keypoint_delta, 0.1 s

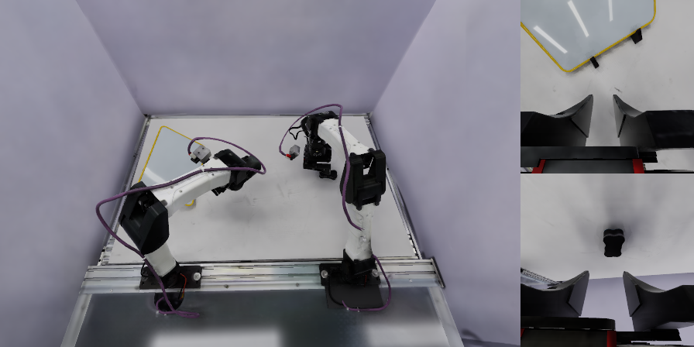R 272 763 503, 22 97 -3, 18 -1 98, 60. L -163 713 400, -61 64 48, 58 -6 81, 35. Camera 853, 0 85 52, 100 -1 0

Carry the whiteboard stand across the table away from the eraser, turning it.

R506481493486501492490504500 L496509494497494504488487500
